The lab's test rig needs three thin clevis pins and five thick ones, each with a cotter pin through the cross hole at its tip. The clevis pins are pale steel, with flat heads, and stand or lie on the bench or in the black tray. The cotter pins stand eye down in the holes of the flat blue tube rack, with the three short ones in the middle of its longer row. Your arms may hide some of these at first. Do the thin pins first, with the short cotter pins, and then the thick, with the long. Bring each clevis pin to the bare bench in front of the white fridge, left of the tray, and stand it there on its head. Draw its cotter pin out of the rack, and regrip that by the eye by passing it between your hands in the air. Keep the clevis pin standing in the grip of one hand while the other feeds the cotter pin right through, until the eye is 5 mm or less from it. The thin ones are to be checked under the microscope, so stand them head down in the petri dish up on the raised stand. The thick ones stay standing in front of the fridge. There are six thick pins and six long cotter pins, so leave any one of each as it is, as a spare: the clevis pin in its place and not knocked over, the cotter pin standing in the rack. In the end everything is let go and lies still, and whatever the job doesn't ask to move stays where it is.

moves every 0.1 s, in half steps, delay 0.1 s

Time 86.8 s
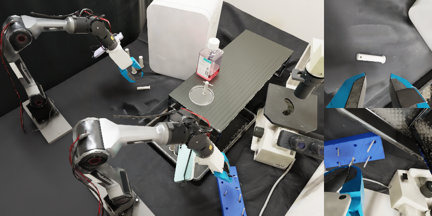C552 R561702332550587502520486597002 L474708453545589505581456540032

L504498499475452492500
L504500499475454492500
L504500501477454491500
L504500499476452489500
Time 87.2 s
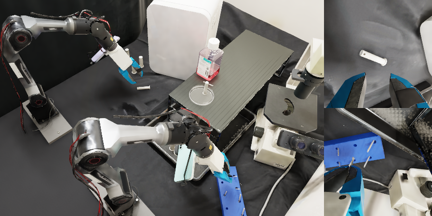C552 R561702332550587502520486597002 L474709452545589505567462564032

L504500499476452489500
L506500501474452490500
L506500501475452492500
L506500501475452492500
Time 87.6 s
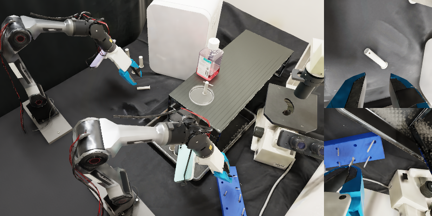C552 R561702332550587502520486597002 L474710452546589505548470583032

L506502501477452491500
L506506501477452491500
L506506501477452491500
L506506501477454491500
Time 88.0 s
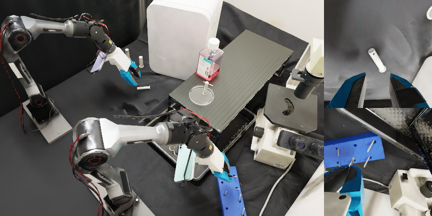C552 R561702332550587502520486597002 L474712452546589506524481595032

L508506501477456491500
L510506501480462491500
L510508503483466492500
L511512505487474494500
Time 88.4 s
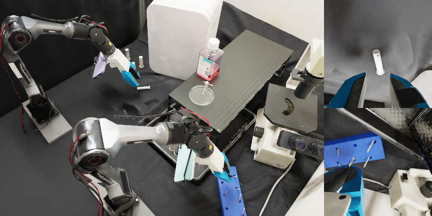C552 R561702332550587502520486597002 L475713452546588506504492600032

L510514503491480493500
L508514503493486495500
L507510503495490497500
L507504503497494496500
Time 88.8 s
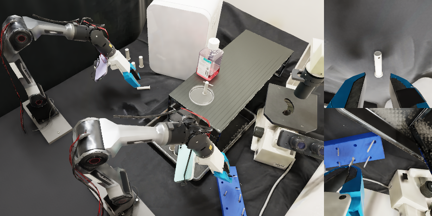C552 R561702332550587502520486597002 L475715452547588506496495600032

L507502503499494496500
L507500503499496496500
L504500501
L504500501
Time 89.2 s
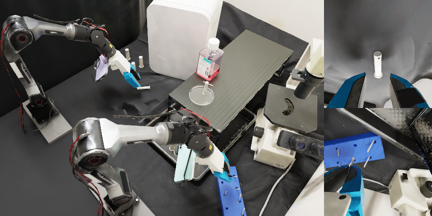C552 R561702332550587502520486597002 L476715452547588506495496600032

hold
hold
hold
hold
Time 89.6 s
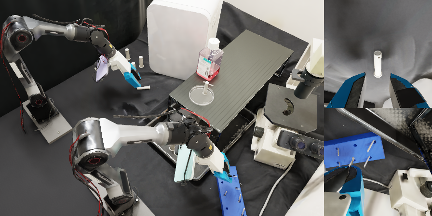C552 R561702332550587502520486597002 L476715453548587506494496600032

hold
L504510501
L510522501
L510520501
L510522501
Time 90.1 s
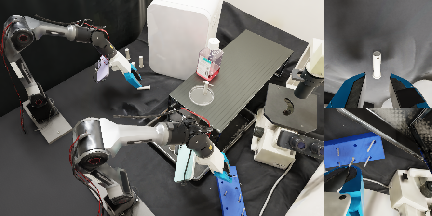C552 R561702332550587502520486597002 L477717453548587507493496600032

L510520501
L512520498
L508514497
L507514495
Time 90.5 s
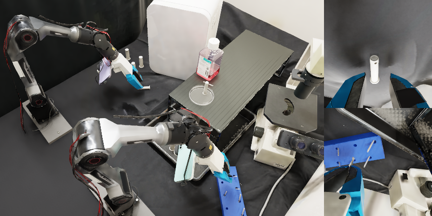C552 R561702332550587502520486597002 L478720454548587507492496600032

L509516495
L509516495
L509516493
L509514493
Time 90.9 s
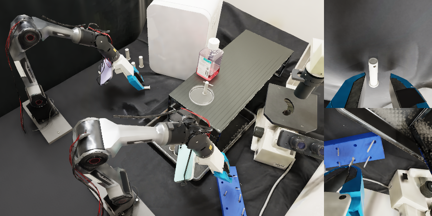C552 R561702332550587502520486597002 L479722455548587507492496600032

L507510493
L505506493
L503502493
L503502492
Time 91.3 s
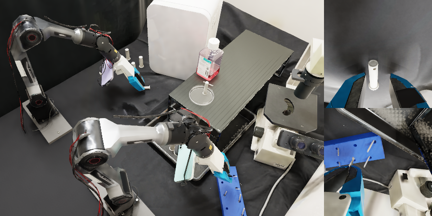C552 R561702332550587502520486597002 L480723455548587507492496600032

L501500494
hold
hold
hold
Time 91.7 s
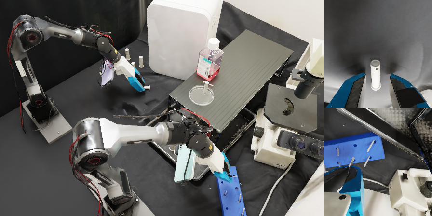C552 R561702332550587502520486597002 L480723454548587507493496600032

L500500498500500500468
L500500500500500500468
L500500500500500500483
L500500500500498500491
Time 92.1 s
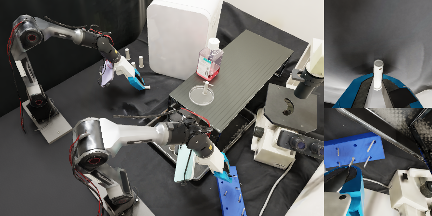C552 R561702332550587502520486597002 L480723454548587506493496600010

L500500500500500500491
L500500500500500500491
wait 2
L500492502504504499491
L500484502506506499491
L500480502514514500491
L500476502518518499491
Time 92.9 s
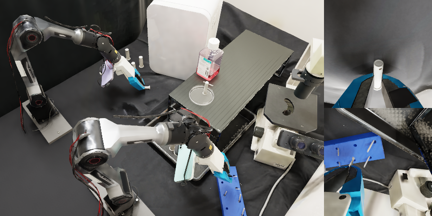C552 R561702332550587502520486597002 L480723454548587507496494600010

L502474502526526498491
L503474504530530500491
L505474505534532499491
L507474507536534499491
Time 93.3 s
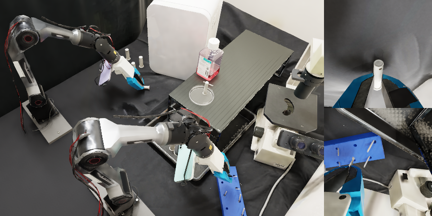C552 R561702332550587502520486597002 L479721453548587511511481598010

L507474509538536497491
L507474509538536497491
L509474509540536496491
L511474506538536497491
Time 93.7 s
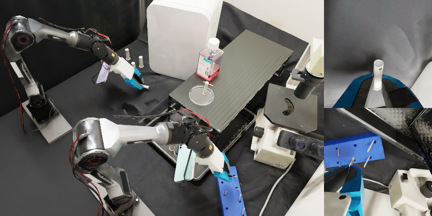C552 R561702332550587502520486597002 L479720453551585517530464588010

L511474508538536497491
L511474508538536497491
L511476506538536497491
L511476506538538499491
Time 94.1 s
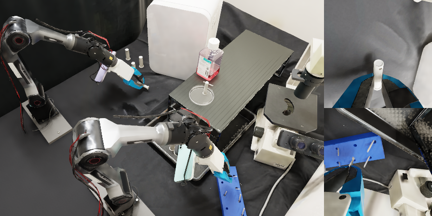C552 R561702332550587502520486597002 L479719454554581522547449572010

L513474506538538499491
L513474504538536497491
L513474504538536497491
L512476502536536497491
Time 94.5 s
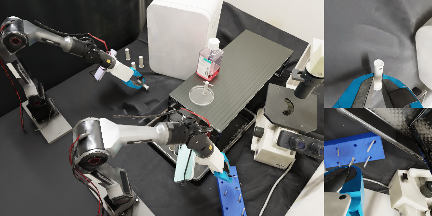C552 R561702332550587502520486597002 L478719454558578526561438550010

L515476504536538497491
L514474502536538497491
L514474502538538497491
L513474504538538497491
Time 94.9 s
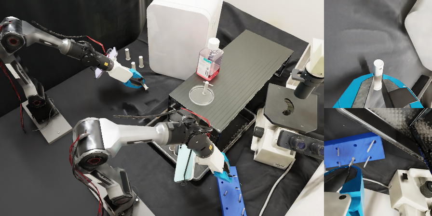C552 R561702332550587502520486597002 L479718454562574526569432525010

L513476504538536497491
L513474504536536497491
L513474504536536495491
L511474506536536495491
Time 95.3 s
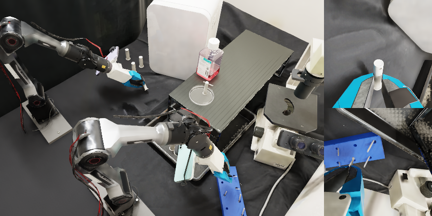C552 R561702332550587502520486597002 L479718454567569526572431497010

L511476506536536495491
L511476505536536497491
L511476505536536497491
L511476505536536495491
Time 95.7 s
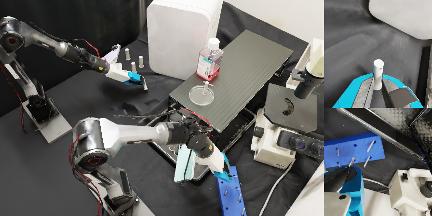C552 R561702332550587502520486597002 L480717455572565524569434470010

L508478503536536495491
L508478503536536495491
L508482501536538497491
L508484501536538497491
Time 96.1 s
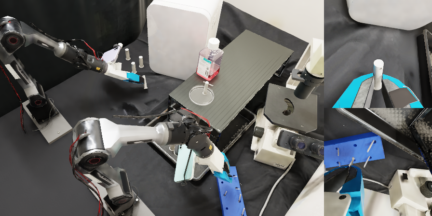C552 R561702332550587502520486597002 L480715456577560521560442445010

L508488499536538497491
L508490499536536497491
L506492499536536497491
L506492499536538495491
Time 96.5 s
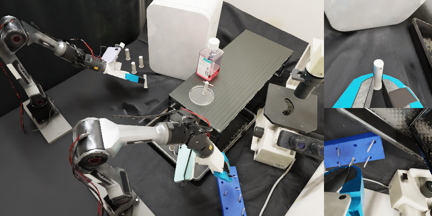C552 R561702332550587502520486597002 L481714456581556515546454424010

L506492499534538495491
L506492497532538495491
L506492497531536493491
L508490499531534491491
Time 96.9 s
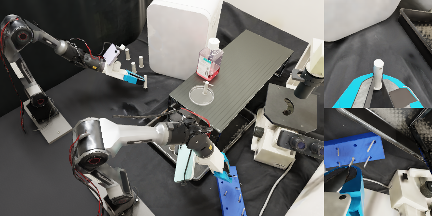C552 R561702332550587502520486597002 L481715456584554507529468410010

L510486503529532490491
L510484503527532490491
L511484505525530490491
L510486503525528490491
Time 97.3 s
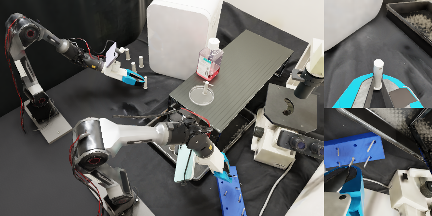C552 R561702332550587502520486597002 L482715456586550499511480403010

L510488503523526491491
L508490503521524489491
L507490505519522489491
L507492503517520489491
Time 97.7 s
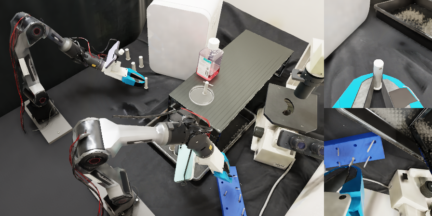C552 R561702332550587502520486597002 L482716455588548493498489401010

L507492503515516490491
L507494503513514492491
L507494505511512492491
L507496507511512492491
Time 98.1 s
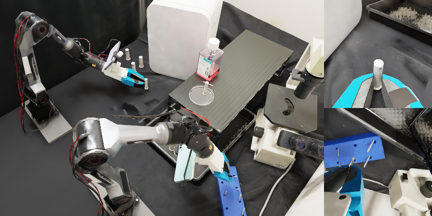C552 R561702332550587502520486597002 L483717455588546489489496401010

L507496507509508493491
L507498505507506493491
L505494505505504493491
L505490507503502493491
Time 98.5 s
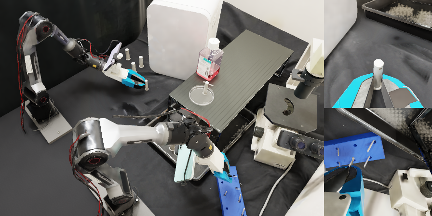C552 R561702332550587502520486597002 L483718455588545486485499401010

L505488509
L505488509
L505488509
L505486509
L505488509
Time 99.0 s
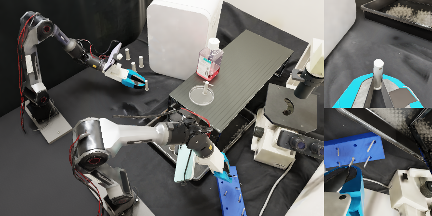C552 R561702332550587502520486597002 L483718455588544486485499401010

L505490507
L503494504
hold
hold
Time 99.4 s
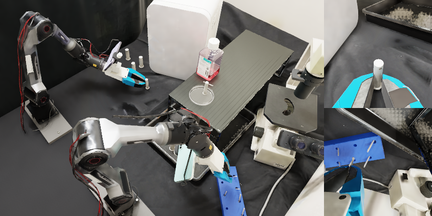C552 R561702332550587502520486597002 L484717456589543486485500401010

hold
L500504500
L500508500
L500508500
L500508498
L500504498
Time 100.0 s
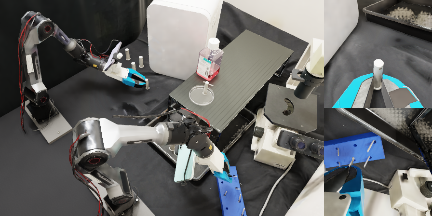C552 R561702332550587502520486597002 L484718456589543486485500401010

hold
L499502496
L499502496
L499502496
L497502496
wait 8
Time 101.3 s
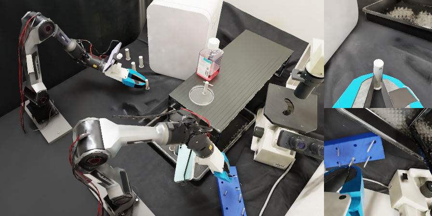C552 R561702332550587502520486597002 L484718456589543486485500401010

R490500512504502499499 L500500500500500500522
R481500523510504499499 L500500500500500500522
R464500542518508497499 L488492504500500500516
R450504560524512499499 L477488505
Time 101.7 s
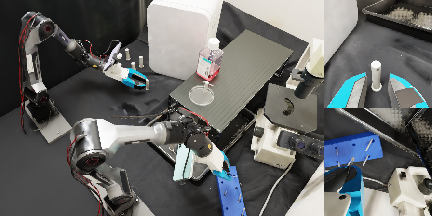C552 R559701334551586504521483596002 L484717456589542486485500401030

R444504571528512498499 L464476505
R442502573530512500499 L460466502
R447500568530510500499 L462464500
R445500569530508500499 L472470490506506501500
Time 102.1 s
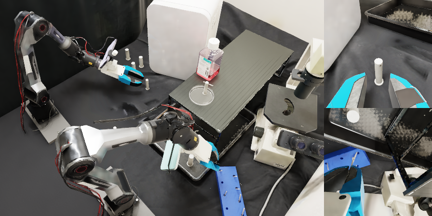C552 R550700345553584514527468591002 L478712457590542487485501401031

R444500571530508500499 L481474481514510500500
R442500573533508501499 L486476476520514497500
R461502550522506501499 L489484481516510498500
R461500548523504503499 L493486481518512497500
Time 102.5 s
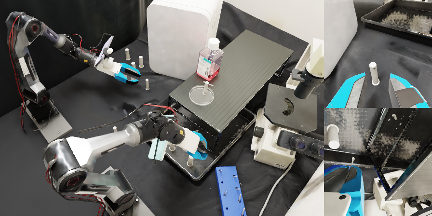C552 R540700357554581525531454583002 L476708454590541485480508402031

R455500555525502502499 L493486479522514497500
R447500564529500504499 L494484475526516496500
R459502548523502503499 L495488480520512497500
R459500548523500505499 L495488480520512497500
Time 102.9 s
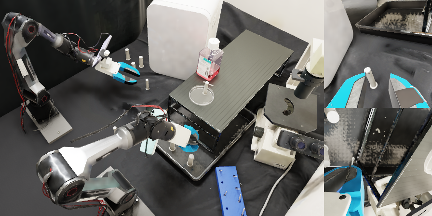C552 R533699365553577536532443576002 L475705452590541484474519405031

R453498555525500506499 L495488477522514497500
R445498565527498508499 L496486472526516496500
R459500550521500507499 L497490476520512497500
R461500548521500507499 L499490476522514497500
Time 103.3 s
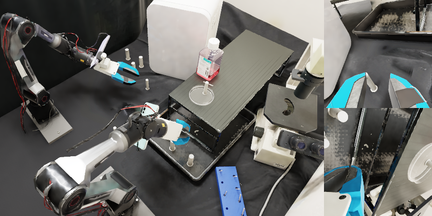C552 R526698374550574546534435567002 L475702449590540482469530410031

R455498553523498509499 L498490474524514497500
R445496565528496510499 L498486470527518494500
R459498548519496507499 L496492474520514497500
R457498549522496509499 L496492474520514497500
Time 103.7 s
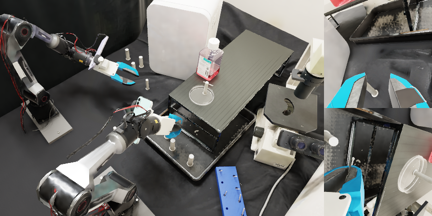C552 R518697383546569556537428559002 L475700446590539480463542417031

R453496553524496511499 L498490472523514495500
R442496563526494514499 L498488470527516494500
R437494568529492516499 L497486468529518492500
R435494568531490516499 L499484468531520491500
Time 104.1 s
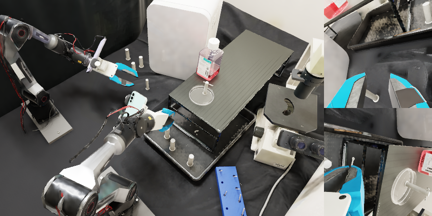C552 R511695392540563566541423548002 L475698442590539478459553425031

R440500561526490514499 L498486470529518492500
R438500562527488516499 L497486466531520491500
R435498564529484518499 L497484462535520491500
R447500550524486515499 L497488468529518494500
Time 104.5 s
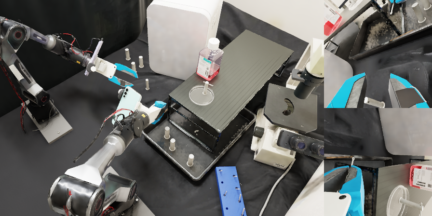C552 R502694403532554578546419537002 L475694437590537476456566439031

R449498542524482515499 L498488470529518492500
R449496538526476514499 L498488470529518492500
R446498534524470523499 L499488468531518491500
R440500533520464527499 L499488468529518492500
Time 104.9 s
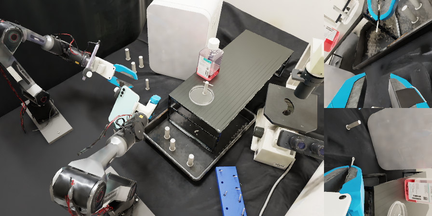C552 R497691410521542588548417528002 L475691433589537473455577454031

R434506530511462535499 L498492474523514493500
R437508527507462537499 L497494480520512495500
R445506528501464538499 L498498488512508498500
R453502527501466536499 L499500492508504499500
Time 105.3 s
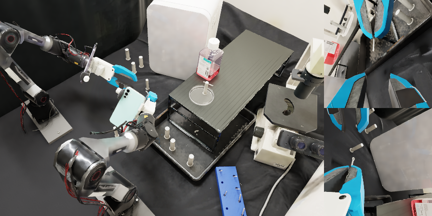C552 R489692416496538592557425534002 L475690429589536471455582465031

R464502517499476524499 L499500496
R470508514499480520499
R474510514496484517499
R478512515496484517499
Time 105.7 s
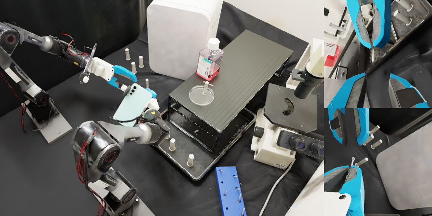C552 R485693419481537591560431541002 L475690429589536471455583466031

R482510513498488512499
R484512512497492510499
R486512512499494508499
R484514512499494508499 L500504502
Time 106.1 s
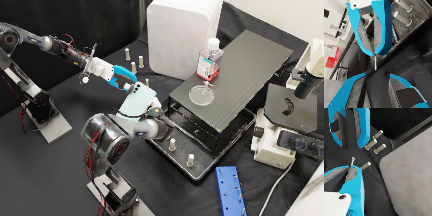C552 R484694421476538589561434544002 L475689428588536470455583467031

R483510511499494506499 L500504502
R487504508501496506499 L500504502
R489500506 L501504504
R490500503 L501502504
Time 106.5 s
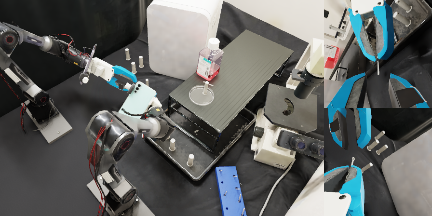C552 R483695422474538589562436545002 L475690428588536470455583467031

R490500503
R490500501
R492500501
R496500501
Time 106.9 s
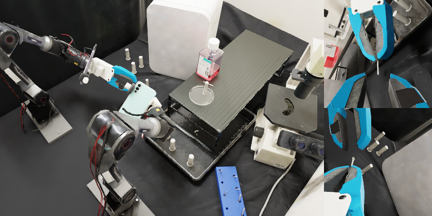C552 R482695423473537589562436545002 L475690428588537471455583467031

hold
hold
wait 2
L506502499
L512506498
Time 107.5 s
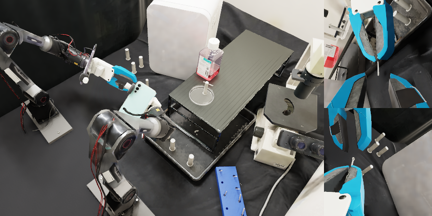C552 R482695423473537589562436545002 L475690428588537471455583467031

L516508498
L518512497
L518514497
L518512499
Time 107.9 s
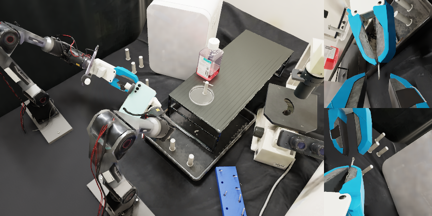C552 R482695423473537589562436545002 L477691427588536471455583468031

L512510500
L508508503
L505504503
L503504504
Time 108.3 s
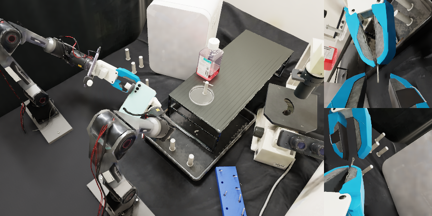C552 R482695423473537589562436545002 L479692427588536471455583468031

L503504504
L503504504
L503502504
L503498504
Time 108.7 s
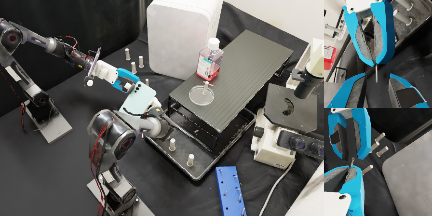C552 R482695423473537589562436545002 L479692427588537471455583467031

hold
hold
hold
hold
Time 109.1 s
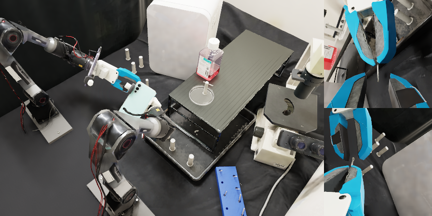C552 R482695423473537589562436545002 L479692427588537471455583468031

L500500500500500500469
L500500500500500500469
L500500500500500500484
hold
